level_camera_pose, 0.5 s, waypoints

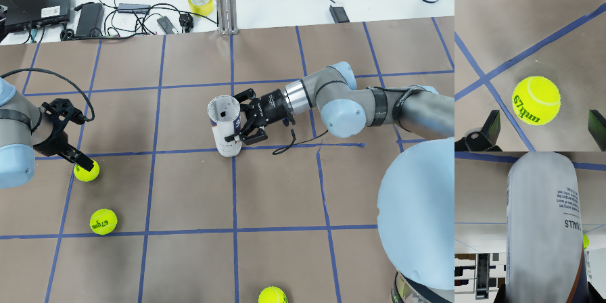R -50 668 368, -92 34 -18, 20 0 -98, 73. L -447 705 297, 0 100 0, 88 0 -48, 87. Camera 799, -6 91 41, 100 6 0
R487667342408534482520500402073 L388676324500600500588500452087

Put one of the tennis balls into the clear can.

R488668342408535481520499402034 L386678323500600500588500452087
